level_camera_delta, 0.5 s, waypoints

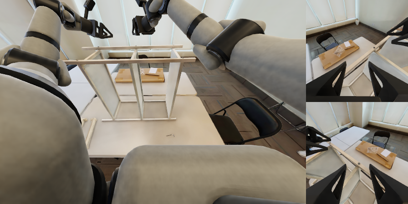R -87 71 638, -60 42 68, 76 4 64, 60. L -266 81 639, 59 41 70, 77 -1 -64, 59. Base. Camera 688, 0 71 70, 100 0 0

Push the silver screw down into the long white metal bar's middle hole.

R498499499500499500501 L505489499502501500501
